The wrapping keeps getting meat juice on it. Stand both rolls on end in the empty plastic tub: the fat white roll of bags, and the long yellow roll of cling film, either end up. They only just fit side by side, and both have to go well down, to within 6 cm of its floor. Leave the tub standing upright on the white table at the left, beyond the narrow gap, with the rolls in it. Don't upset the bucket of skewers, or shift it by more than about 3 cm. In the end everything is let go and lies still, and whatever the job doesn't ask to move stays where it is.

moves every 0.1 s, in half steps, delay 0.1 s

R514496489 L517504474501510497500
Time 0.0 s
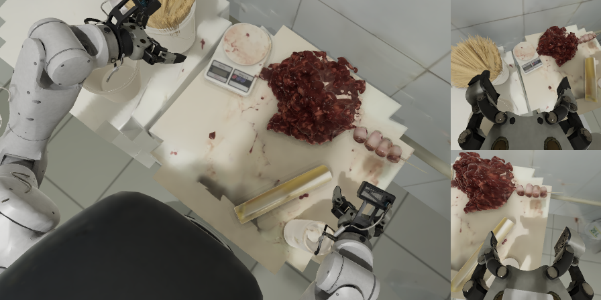C578 R584708267540557572588498453121e517702161 L470670352566557549560499420120e380681279

R529490478 L533508450501518497500
R540488469 L541512436500522496500e474490488
R531490477 L531508454501516497500e466480494
R531492477 L524514455500516500500
R534490475 L534512445501520497500
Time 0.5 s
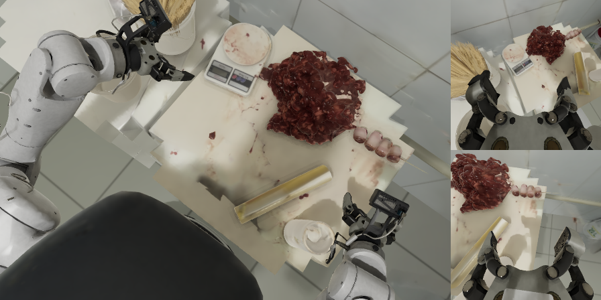C578 R590706262539557572588498453121e520701160 L477672341574554540549498413120e376680277

R541488471 L541512436500522496500
R530492480 L531508454499516498500e491494496
R531492477 L529508455499516498500e490492499
R533490473 L534510445501520497500
R542488468 L540512434500524496500
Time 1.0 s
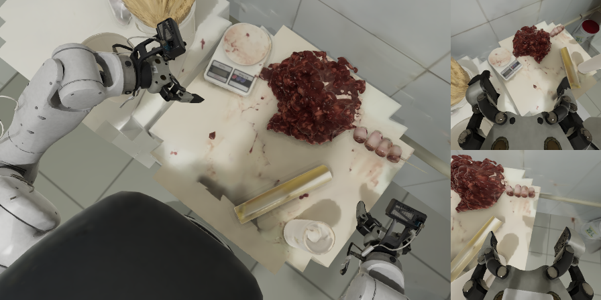C578 R597704257539557572588498453121e523700158 L485674328581552528534497406120e375680276

R529492478 L528508453500516496500
R531492477 L529508455501516497500
R534490475 L536510443501520497500
R543488470 L541508436500522496500
R530492480 L529506455501514497500
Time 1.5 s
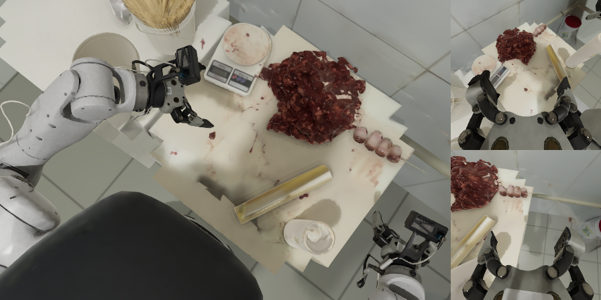C578 R605702251539557572588498453121e527699157 L493676314586550513517497402120e376681275

R514496489e515492486 L529506455501514497500
R503498498e511494487 L536506443501518495500
L541508436501522495500
L529506455501516497500
L530506457501514497500
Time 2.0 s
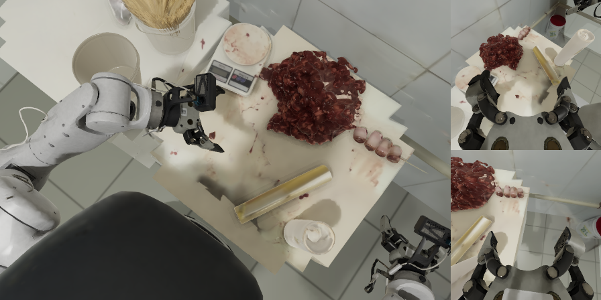C578 R608700249540557572588498453121e530698155 L501678300588547500502497400120e379683275

L535508446501514497500
L538510435500518496500
L528506453500514496500
L527508456499510498500
L533512446501512497500
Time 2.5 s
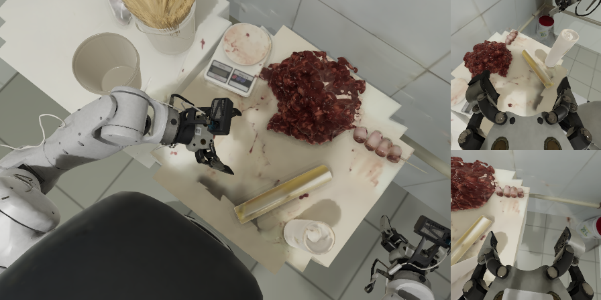C578 R608701249540557572588498453121e530698155 L508681288589545490490498401120e384686275

Re506494490 L537512434501514497500
Re506494487 L527508451499510498500
L528508453499510498500
L533512446501512497500
L537512434501514497500
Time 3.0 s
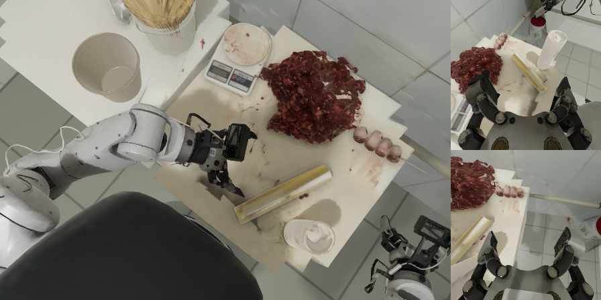C578 R608701249540557572588498453121e531697153 L515683275588544482480498402120e390689274

L526508454501510497500
L526506454501510497500
L533512446501510497500
L537512436499512498500
L525508452499510498500
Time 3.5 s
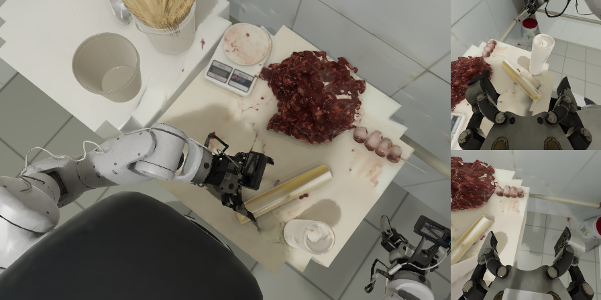C578 R608701249540557572588498453121e531697153 L523686261587542474471500404120e396692271

L521506462501508497500
L521508464501508497500
L519506465499508498500
L517504474
L513502478500504500500
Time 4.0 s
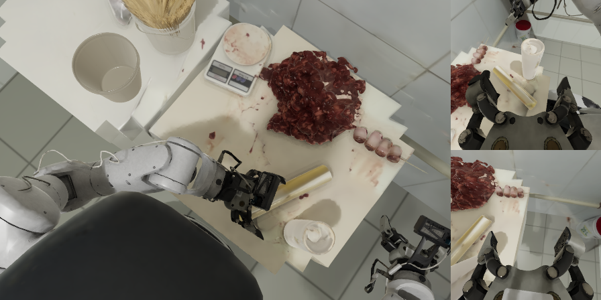C578 R608701249540557572588498453121e531697153 L528688252585541468465500406120e402694270

L510502482
Re506496490 L509502488502502499500
Re506496490 L507502489
L507502489500504500500
L507502489
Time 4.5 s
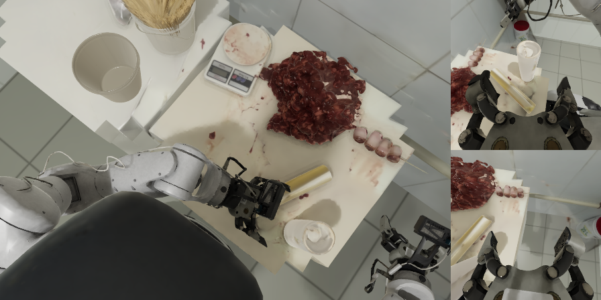C578 R608701249540557572588498453121e532696152 L530689248585541466463500407120e404695269

L507500489
L507500491
L503500498
hold
hold
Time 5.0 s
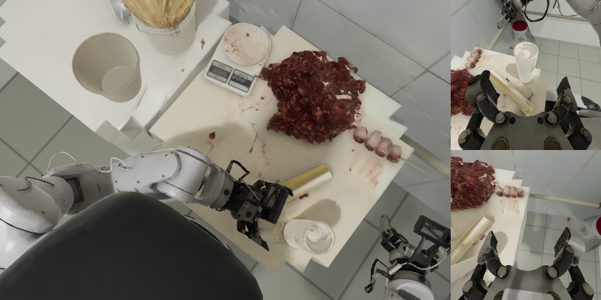C578 R608701249540557572588498453121e532696152 L531689246584541465462500408120e406695268

hold
L524516490
L547534481499500498500
L548536476
L548536476
L553532475
L545528478
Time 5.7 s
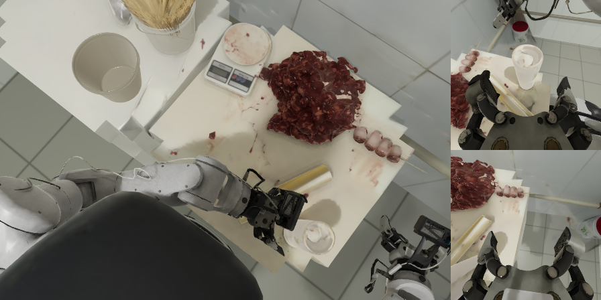C578 R608701249540557572588498453121e532696152 L541697242585540465462500407120e413696266

L537522480
L534518482
L530514484
L525512487
L516508492
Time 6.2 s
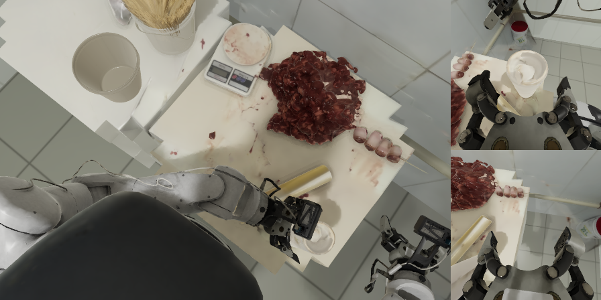C578 R608701249540557572588498453121e532696152 L550702238585540465462500408120e420697263

L513506495
L513504495
L512504493
L512502493
L511502496
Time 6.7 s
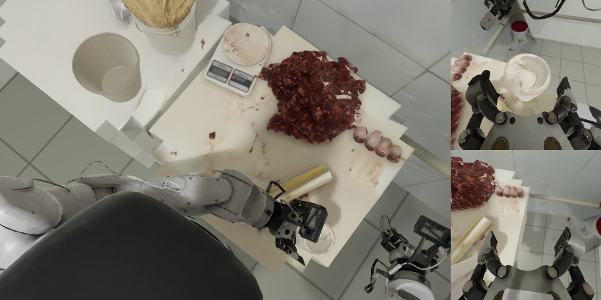C578 R608701249540557572588498453121e532696152 L553704237584540465462500408120e423696263

L511502496
L511504496
L507502496502500499460
L503500498502500499460
L501498497499502498460
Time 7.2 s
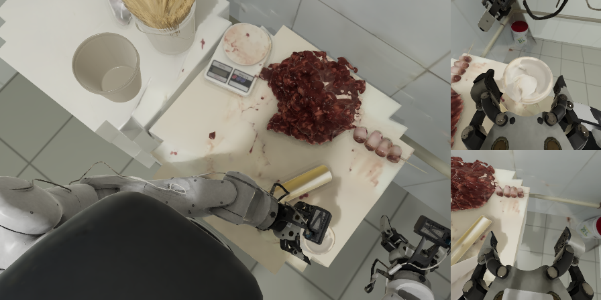C578 R608701249540557572588498453121e532696152 L555705236585540465462500408099e425696262

L499500498500502500460
L500500500500500500460
L500500500500500500460
L500500500500500500460
L500500500500500500460
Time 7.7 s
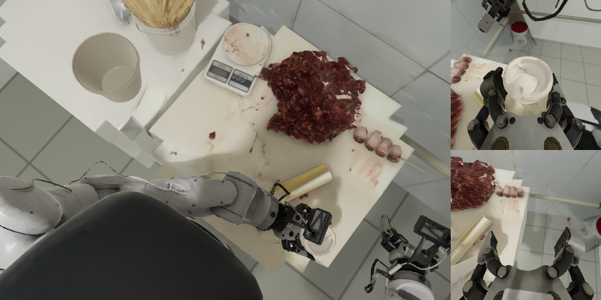C578 R608701249540557572588498453121e532696152 L555705236585540465461500408083e425696263

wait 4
L497462507
L493426511
L490396527500496496490
L485392537499494494490
L472406554500490496490
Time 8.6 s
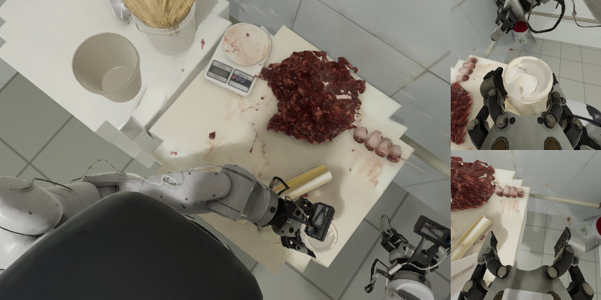C578 R608701249540557572588498453121e532696152 L553693239584542466463500407083e426696264

L463416566500490496490
L458442567500490496490
L461458563500490496490
L459470557499492498490
L459474557499492498490
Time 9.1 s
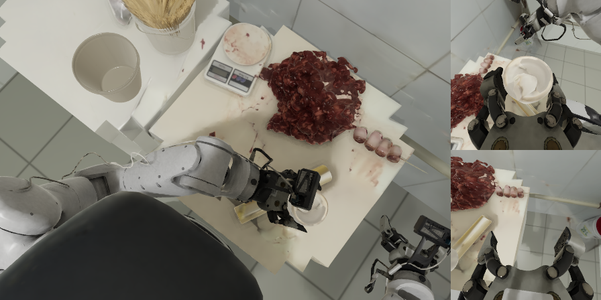C578 R608701249540557572588498453121e532696152 L544678254587541473470500405082e422695269

L459476560499490498490
L456480559499490498490
L471484538499494498490
L471486538502494499490
L463484548501494497490
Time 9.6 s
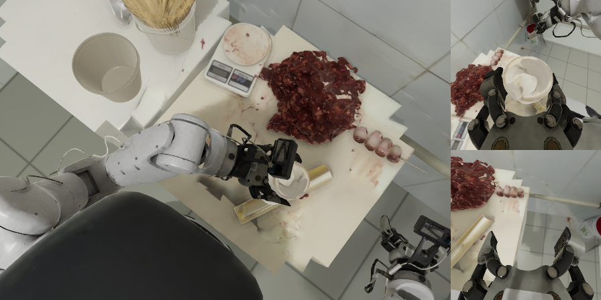C578 R608701249540557572588498453121e532696152 L535674267589541479477500403082e415694272

L456482559501492497490
L471488538500494500490
L471486538500494500490
L463482548499494498490e462486523
L455480562501490497490e453482526
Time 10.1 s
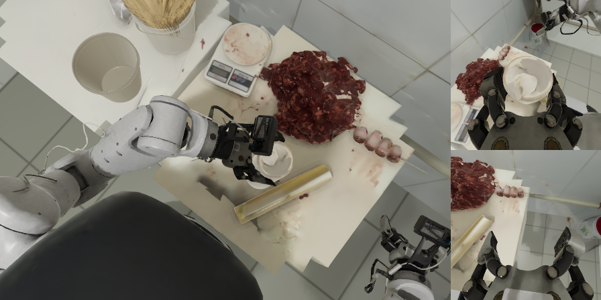C578 R608701249540557572588498453121e532696152 L526672279590541483482499402082e408693275

L472486540501494497490
L473486537502494499490
L463484548499492498490
L454482560502490499490
L471488538
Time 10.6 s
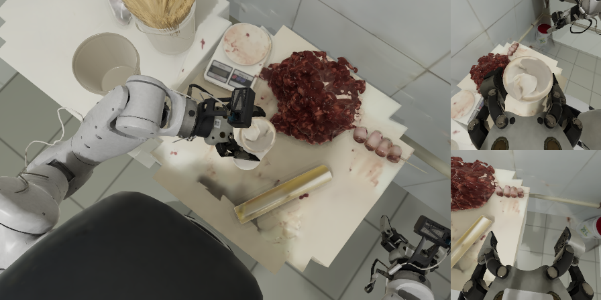C578 R608701249540557572588498453121e532696152 L517669291591541490489499401082e400690279

L470486536502494499490e469484514
L462484546499494498490e460480515
L454484560501490497490
L471490538501494497490
L468490536500494500490
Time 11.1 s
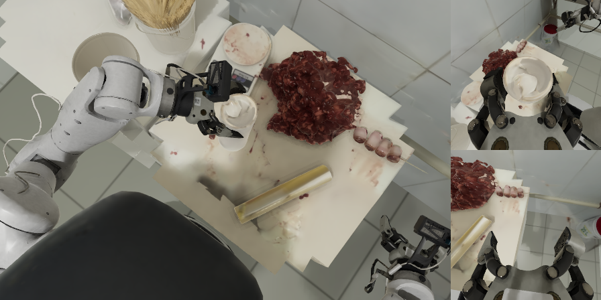C578 R608701249540557572588498453121e532696152 L508666303591540496495500400082e392686281

L457484544500492500490
L448484557500488500490
L468490533499492498490
L465490530502492499490e467486496
L452488536502490499490e458482492
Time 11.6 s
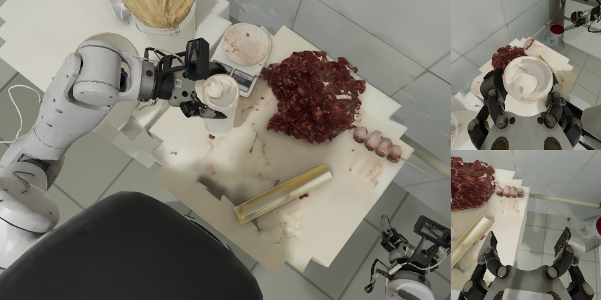C578 R608701249540557572588498453121e532696152 L499664312591541502502499400082e386684280

L442486547502486499490
L464490529499492498490
L463488527500492500490
L449488535500488500490
L440486543502486499490
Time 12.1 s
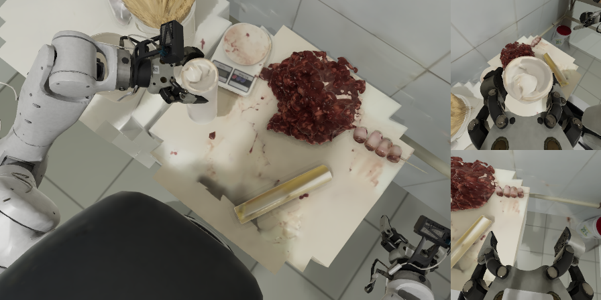C578 R608701249540557572588498453121e532696152 L488662321591541510511499401082e379681278

L460490526502492499490
L460490526502490499490e474486488
L450488532499488498490e470484485
L439486541500486500490
L459490529500492500490
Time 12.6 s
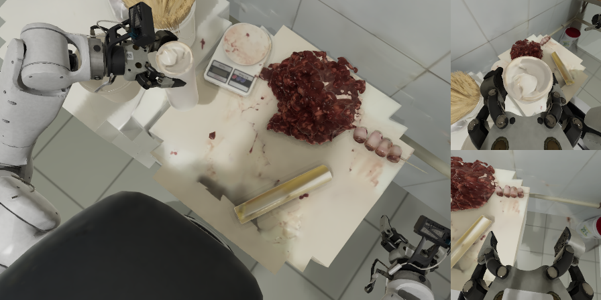C578 R608701249540557572588498453121e532696152 L476660330589541520522500402082e373679274

L461490528502492499490
L450488532501488497490
L439488541501486497490e476486484
L460490526499492498490e476484491
L458492527500490500490
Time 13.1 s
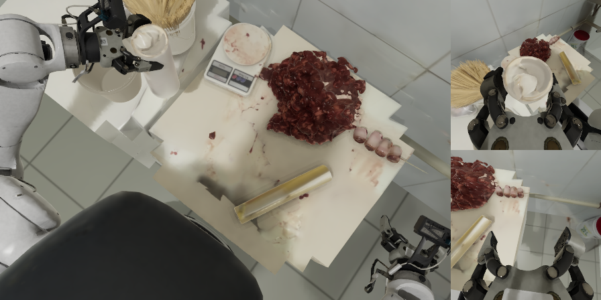C578 R608701249540557572588498453121e532696152 L464658339587540528531500405082e369678271

L447490532500488500490
L436490538502486499490
L461492524501492497490
L458494523499492498490e481486488
L445494528499490498490e477482486
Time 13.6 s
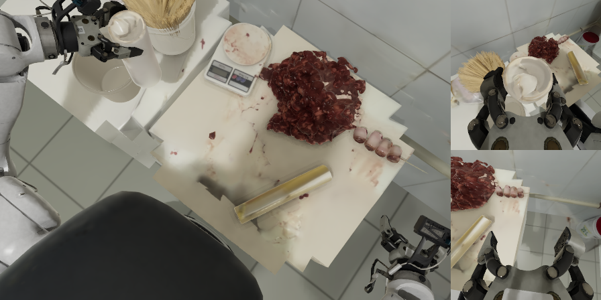C578 R608701249540557572588498453121e532696152 L452657346584541536539500408082e367676269

L433494536502486499490
L459494522502492499490
L457494521502492499490
L445494528502488499490
L438494532499486498490e481484488
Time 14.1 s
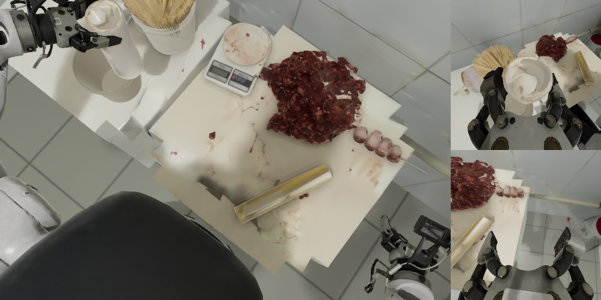C578 R608701249540557572588498453121e532696152 L439656353580541543547501412082e364674267

L457496521499492498490e480482491
L464496517502494499490
L467494515502494499490
L468494517502494499490
L475494513502496499490
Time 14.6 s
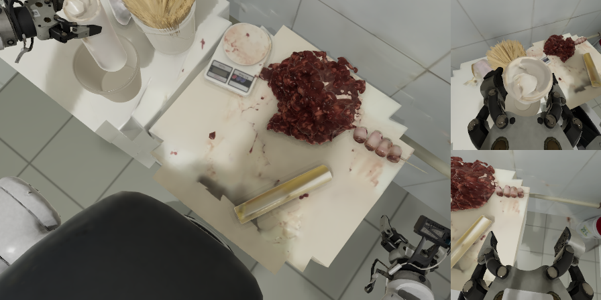C578 R608701249540557572588498453121e532696152 L428656359577541549554500416082e361672265

L478494511502496499490e488488496
L484494508e488486496
L487496505500498500490
L490494506
L490492506501498497490
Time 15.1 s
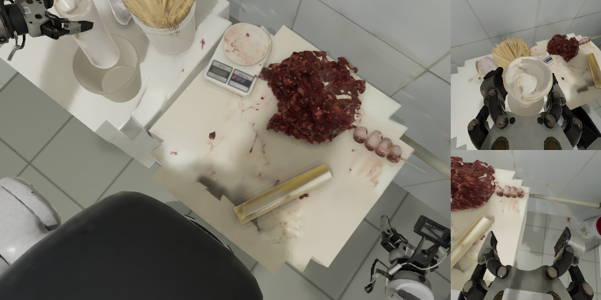C578 R608701249540557572588498453121e532696152 L424657361575541551556500417082e360670264

L490494506
L490494503502498499490
L494494501
L498494501
L500494500
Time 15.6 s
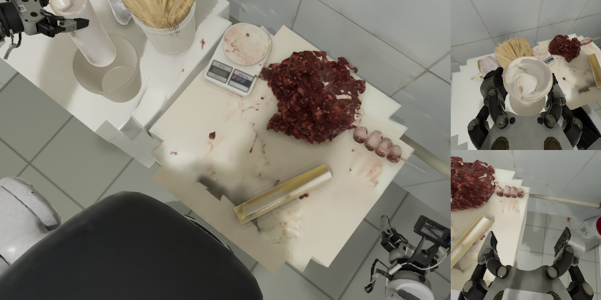C578 R608701249540557572588498453121e532696152 L422656362575541553558500418082e360670264

L500494500
L500494500
L500494500
L500496500
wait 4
L503530501
L504560502
L503564501
L503560501
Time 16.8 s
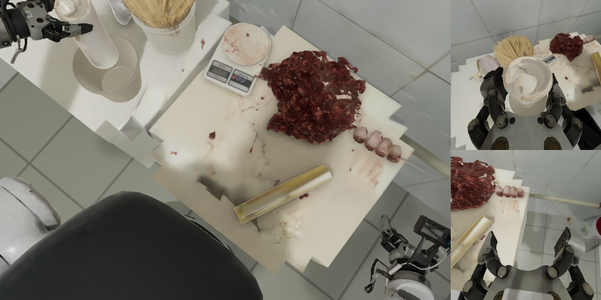C578 R608701249540557572588498453121e532696152 L422663362575540553558501418082e361673262

L504566502
L504566502
L504564502
L504570502
L503568501e508510481
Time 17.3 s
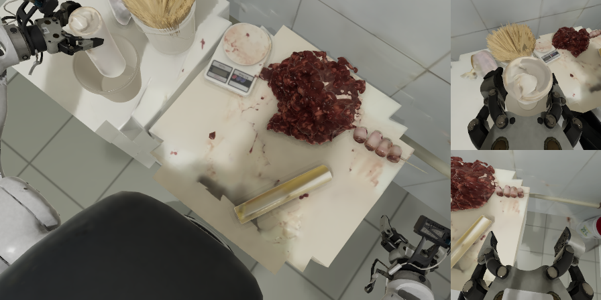C578 R608701249540557572588498453121e532696152 L422678363575540553557501418082e366679258

L505562501e501504483
L504564500
L504558500
L505532501
L507524503e482486497
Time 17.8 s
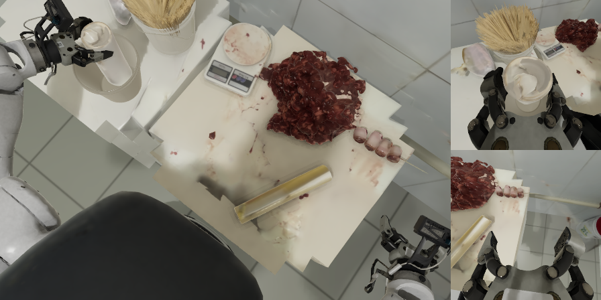C578 R608701249540557572588498453121e532696152 L422692364575540553558501418082e369682255

L508524505e475478497
L503534501
L503528501
L504516502e482484501
L505512501e475476501
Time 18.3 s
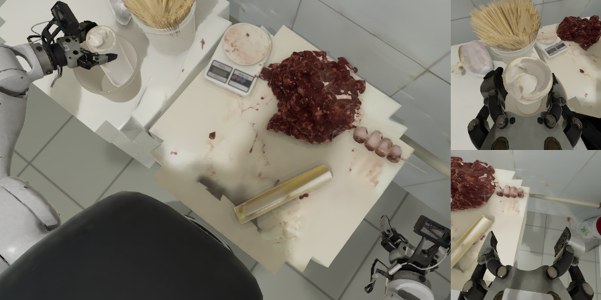C578 R608701249540557572588498453121e532696152 L423697365575540553558500418082e366680255

L503518501
L503520501
L504514502e483482503
L504510502e479476503
L501512497
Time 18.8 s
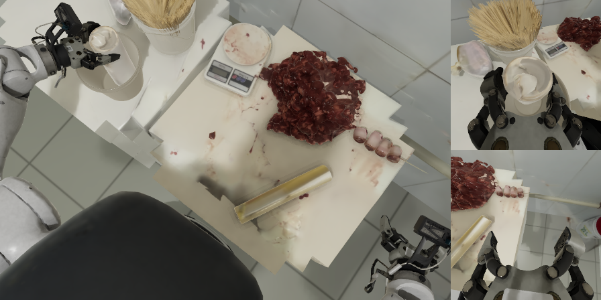C578 R608701249540557572588498453121e532696152 L424700366575539553558500418082e363676256

L501510497
hold
hold
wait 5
L501502502
L503506505
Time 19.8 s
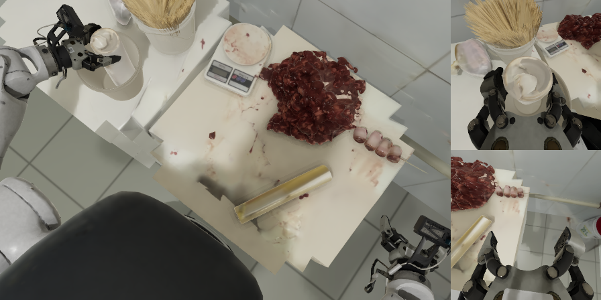C578 R608701249540557572588498453121e532696152 L424701365575540553558500418082e361674256

L502506503500500500533
L501502502500500500533e490488503
L498500501500500500527e489488502
L498508497498500501508
L498508497
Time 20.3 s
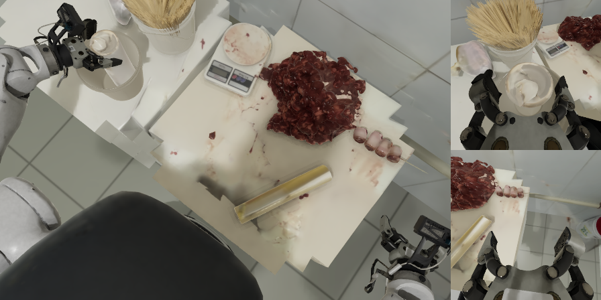C578 R608701249540557572588498453121e532696152 L425701366575539553558501418113e360673257

L498510497
L499506498
L475472482
L454436467
L470422457499502503500e457448463
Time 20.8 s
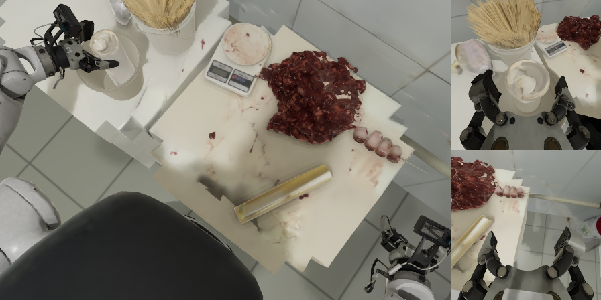C578 R608701249540557572588498453121e532696152 L422698364575540553558499418113e359671255

L494432455500504504500e462448467
L528454453500506507500
L547472458499504505500
L557478459498506504500
L559488462497506507500
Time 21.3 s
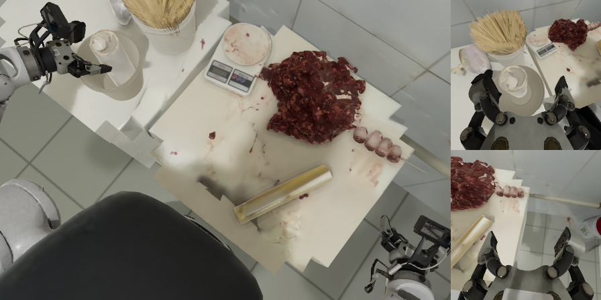C578 R608701249540557572588498453121e532696152 L426685353575543550555500417113e352663248

L563494465498506508500
L568498462498508508500
L569508463496508509500
L568516466494508510500
L569518468496508512500
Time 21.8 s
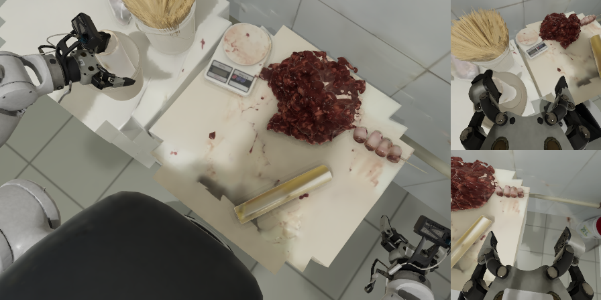C578 R608701249540557572588498453121e532696152 L441686344574550545552501414113e352661250

L546510480498506508500
L546510480497506507493
L555518479494504510493
L569520468496508512495
L548510479498506508500
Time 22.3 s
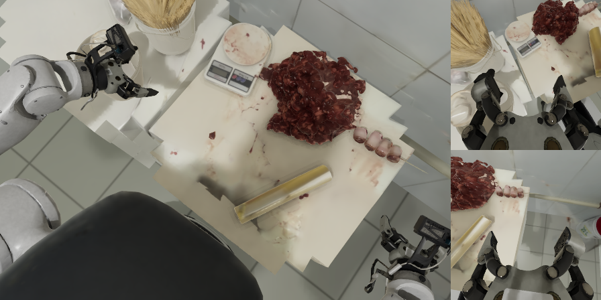C578 R608701249540557572588498453121e532696152 L454691338570559540548501413107e351659260

L546512480498506508500
L556518476496506509500
L568520469496510512500e518484573
L546512480498506508500e516492551
L546508480498506508494
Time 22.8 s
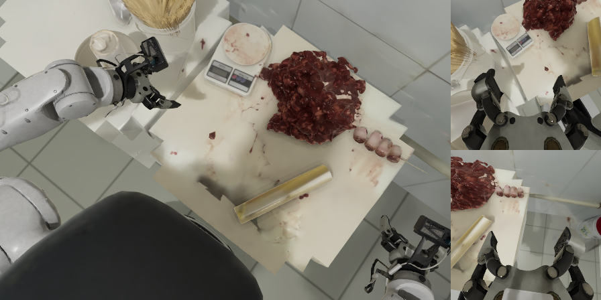C578 R608701249540557572588498453121e532696152 L467696332567566534544502410106e354655274

L556516476496506509494
L566518470496508512500
L543512482498504508500
L543508479500504507500
L552516474496502509500
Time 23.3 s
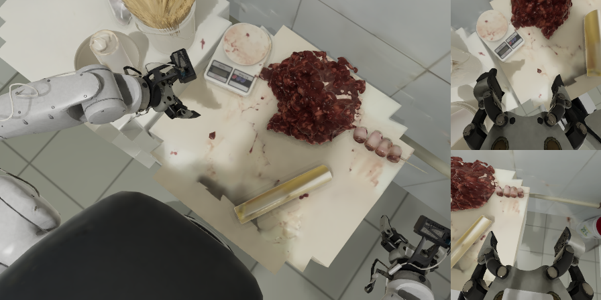C578 R608701249540557572588498453121e532696152 L479700326562573530541503409101e361653288

L566516463495504508500
L546506480
L542508473498502504500
L545518466496498509500
L559520451493500509500
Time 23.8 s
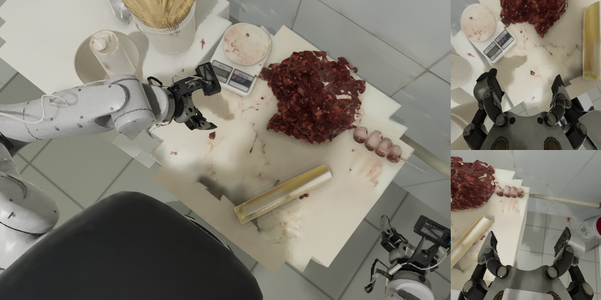C578 R608701249540557572588498453121e532696152 L489705319556579527540503408101e374665293

L540510469
L537510469498502504500
L543518463498498508500
L556522450495500508500
L539512468496500505500e547500523
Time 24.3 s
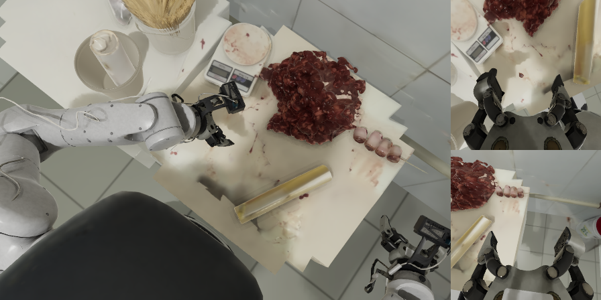C578 R608701249540557572588498453121e532696152 L500710309550583524541502409101e389674296

L535512470497500507500e546492526
L542518465498500508500
L555522451496500509500
L537514469497500507500e551492519
L537512469496500505500e550484521
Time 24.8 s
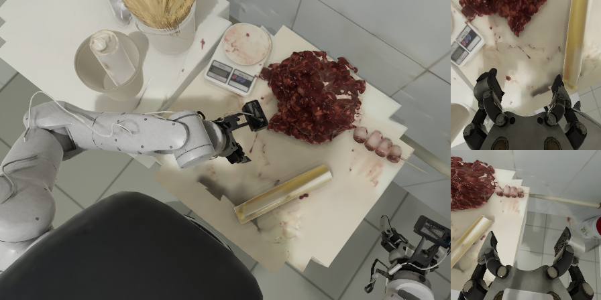C578 R608701249540557572588498453121e532696152 L510715299544588521541501409101e404676299

L542518468498498508500
L553522452496500509500
L537512469499500505500
L535512470497500507500e553482510
L543520463496498509500e568478508
